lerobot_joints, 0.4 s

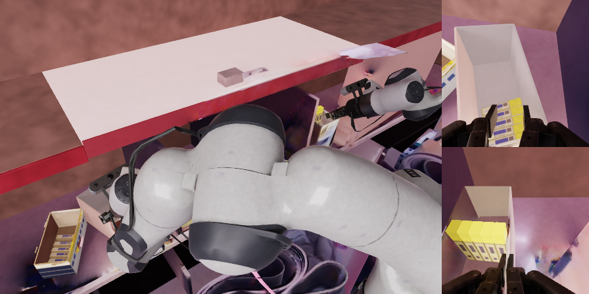R joints -89 57 66 -141 -157 145 103, 561 -307 173, 76 -4 -65, -5 -100 0, 4. L joints 60 56 -31 -108 28 185 13, 670 543 102, 60 -5 -80, 6 -99 11, 36. Camera -31 690 875, 62 -47 -63, -61 -80 0
{"right_j1.pos": -88.7, "right_j2.pos": 56.9, "right_j3.pos": 66.1, "right_j4.pos": -141.1, "right_j5.pos": -156.9, "right_j6.pos": 145.2, "right_j7.pos": 103.4, "right_grip.pos": 5, "left_j1.pos": 60.3, "left_j2.pos": 56.3, "left_j3.pos": -31.0, "left_j4.pos": -108.2, "left_j5.pos": 28.5, "left_j6.pos": 185.2, "left_j7.pos": 13.2, "left_grip.pos": 41}

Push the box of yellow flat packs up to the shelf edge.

{"right_j1.pos": -90.2, "right_j2.pos": 60.2, "right_j3.pos": 66.9, "right_j4.pos": -141.6, "right_j5.pos": -157.1, "right_j6.pos": 143.5, "right_j7.pos": 100.4, "right_grip.pos": 0, "left_j1.pos": 60.0, "left_j2.pos": 51.2, "left_j3.pos": -29.0, "left_j4.pos": -113.1, "left_j5.pos": 31.3, "left_j6.pos": 179.6, "left_j7.pos": 15.7, "left_grip.pos": 41}
